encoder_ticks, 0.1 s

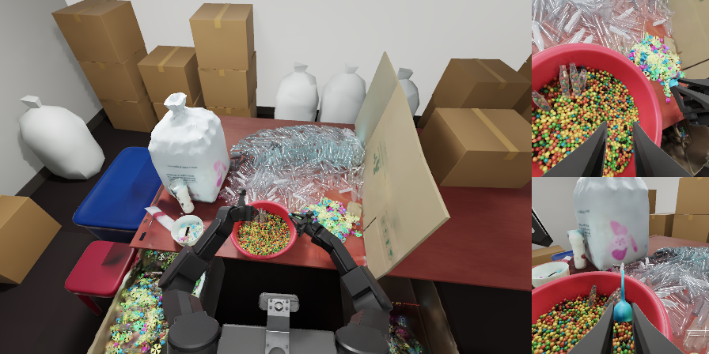R joints -38 24 40 -69 -43 27 2, 582 -61 210, 62 78 -1, 78 -62 -6, 16. L joints 45 -27 -37 93 69 25 -62, 558 109 259, 51 -57 -64, -33 -82 47, 23. Camera -87 17 1206, 67 4 -74, 6 -100 0
1615,2318,2509,1259,1553,2357,2069,16,2564,1738,1631,3108,2837,2327,1339,23

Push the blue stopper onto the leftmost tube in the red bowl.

1585,2312,2531,1302,1587,2403,2032,1,2565,1768,1624,3113,2839,2327,1345,24
